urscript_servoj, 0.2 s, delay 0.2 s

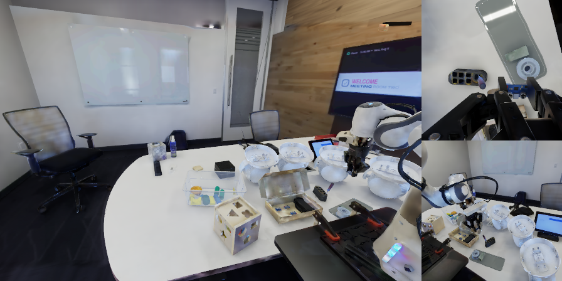R joints -126 36 83 -152 -84 139 -45, 337 -255 241, 7 -24 -97, -93 32 -15, 29. Camera -150 634 655, 89 -29 -35, -29 -96 3
servoj([-2.2074, 0.6273, 1.4412, -2.6609, -1.4667, 2.4230, -0.7838])
rq_move(173)

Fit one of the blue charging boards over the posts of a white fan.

servoj([-2.2596, 0.6596, 1.3783, -2.5918, -1.5378, 2.4556, -1.0553])
rq_move(255)
